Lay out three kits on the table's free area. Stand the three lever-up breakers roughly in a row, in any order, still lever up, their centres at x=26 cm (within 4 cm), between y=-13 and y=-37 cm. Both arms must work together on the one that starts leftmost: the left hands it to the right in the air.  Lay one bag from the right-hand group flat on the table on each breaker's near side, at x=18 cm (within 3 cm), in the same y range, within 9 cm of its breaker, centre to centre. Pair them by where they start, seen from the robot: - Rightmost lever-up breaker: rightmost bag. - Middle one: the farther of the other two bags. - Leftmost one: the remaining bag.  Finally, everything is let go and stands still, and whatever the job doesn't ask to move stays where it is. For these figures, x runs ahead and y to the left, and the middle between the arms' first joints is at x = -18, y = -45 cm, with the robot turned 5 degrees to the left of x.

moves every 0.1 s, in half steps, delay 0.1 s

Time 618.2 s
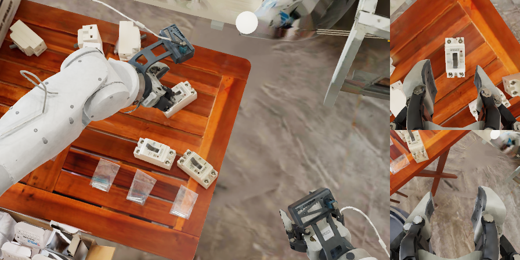C570 R544746302459552575588500548053e614676200 L489755363546582535560500420054e414683280

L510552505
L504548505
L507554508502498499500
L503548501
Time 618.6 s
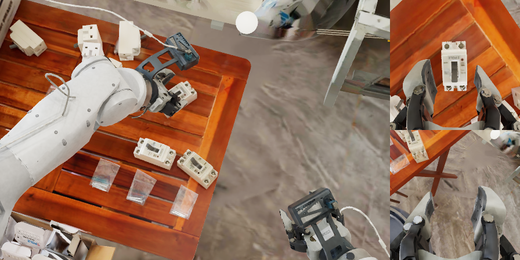C570 R544746302459552575588500548053e614676200 L491766364546581535560500420054e420685281

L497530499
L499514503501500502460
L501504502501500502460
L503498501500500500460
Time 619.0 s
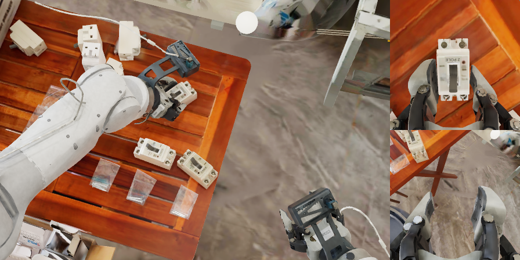C570 R544746302459552575588500548053e614676200 L491770363545582535560500420035e424686281

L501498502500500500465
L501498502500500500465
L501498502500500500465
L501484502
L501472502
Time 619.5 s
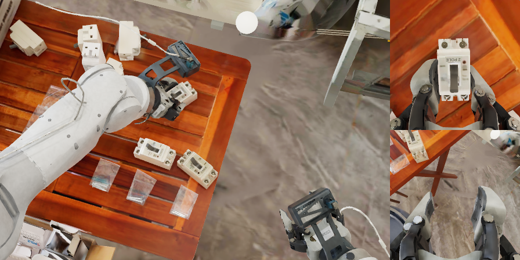C570 R544746302459552575588500548053e614676200 L491770363545583534560500420036e422685281

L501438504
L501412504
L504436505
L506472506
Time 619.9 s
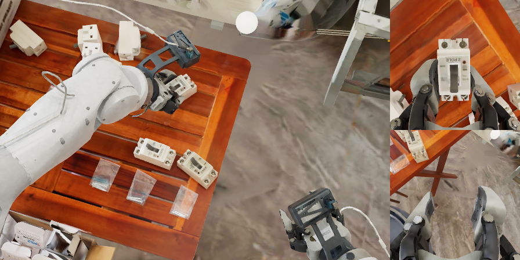C570 R544746302459552575588500548053e614676200 L491757364545582535560501420036e417684281

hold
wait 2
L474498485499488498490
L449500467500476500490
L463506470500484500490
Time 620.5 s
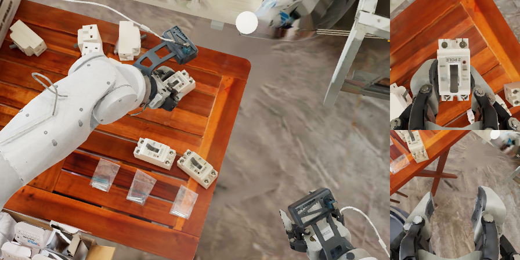C570 R544746302459552575588500548053e614676200 L486757361541582539568501426036e412685278

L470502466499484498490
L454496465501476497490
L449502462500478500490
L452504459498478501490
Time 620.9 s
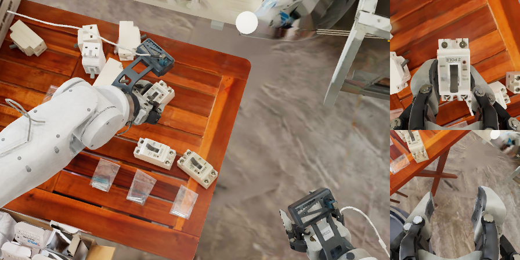C570 R544746302459552575588500548053e614676200 L477757355536582545578501437036e402687271

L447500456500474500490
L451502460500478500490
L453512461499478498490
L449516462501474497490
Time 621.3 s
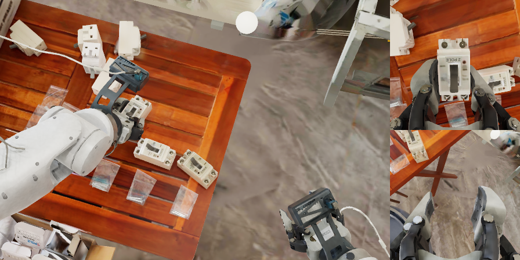C570 R544746302459552575588500548053e614676200 L467758347527582551588500452036e394687264

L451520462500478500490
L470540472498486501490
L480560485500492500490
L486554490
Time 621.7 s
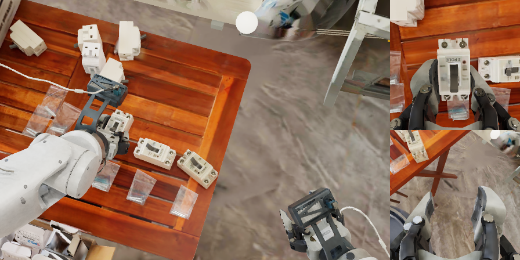C570 R544746302459552575588500548053e614676200 L460765342521582554593500463036e390689259

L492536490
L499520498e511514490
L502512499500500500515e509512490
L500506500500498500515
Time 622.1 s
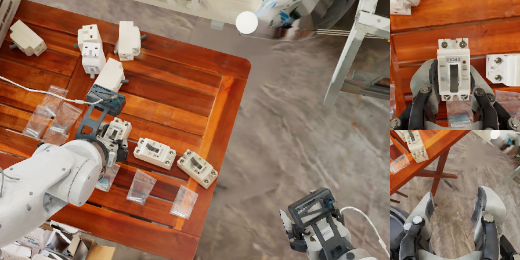C570 R544746302459552575588500548053e614676200 L459770341521582553593500463036e392691257

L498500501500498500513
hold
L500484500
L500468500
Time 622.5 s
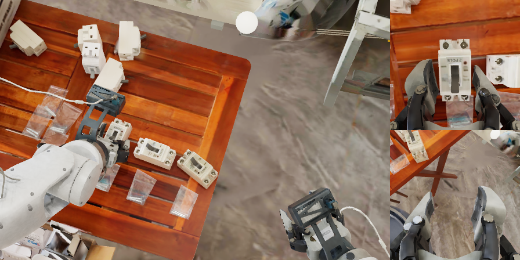C570 R544746302459552575588500548053e614676200 L459770341520582553593500464049e391691257

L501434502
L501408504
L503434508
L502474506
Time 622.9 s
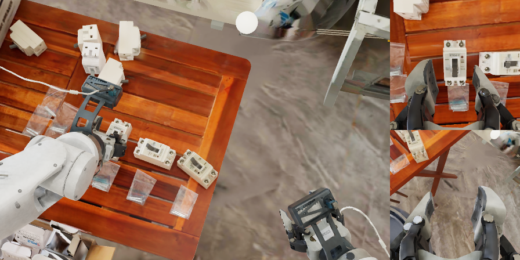C570 R544746302459552575588500548053e614676200 L459756341520582554593500464049e388688257

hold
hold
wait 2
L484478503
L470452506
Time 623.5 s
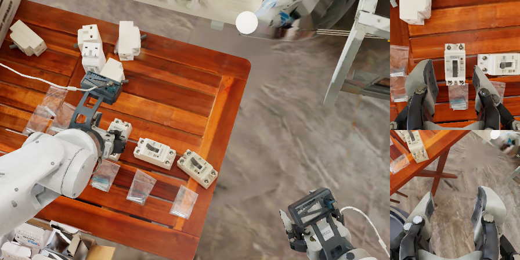C570 R544746302459552575588500548053e614676200 L458755341520583553593500464049e386685257

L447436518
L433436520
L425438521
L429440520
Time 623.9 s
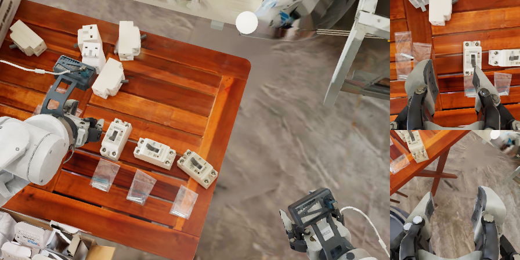C570 R544746302459552575588500548053e614676200 L446743344521582553593500464049e379678256

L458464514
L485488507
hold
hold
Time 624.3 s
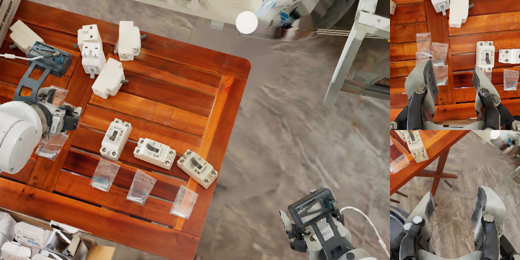C570 R544746302459552575588500548053e614676200 L441738346520582554594500465049e375673255

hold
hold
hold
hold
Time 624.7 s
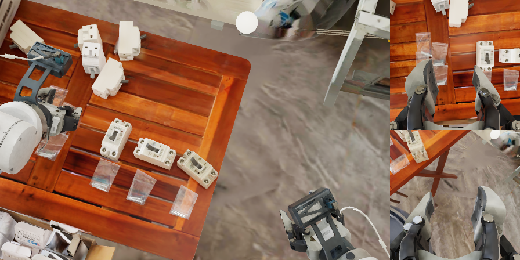C570 R544746302459552575588500548053e614676200 L441738346520582553593500464049e375673255

hold
hold
hold
hold
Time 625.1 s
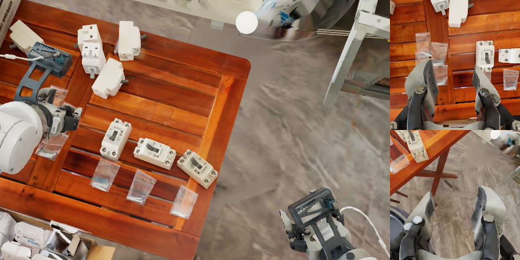C570 R544746302459552575588500548053e614676200 L441738346520582553593500464049e375673255

hold
hold
hold
hold
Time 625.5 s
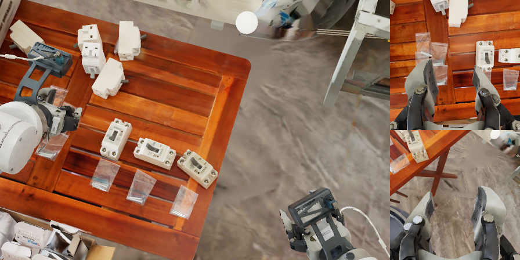C570 R544746302459552575588500548053e614676200 L441738346520582553593500464049e375673255

done
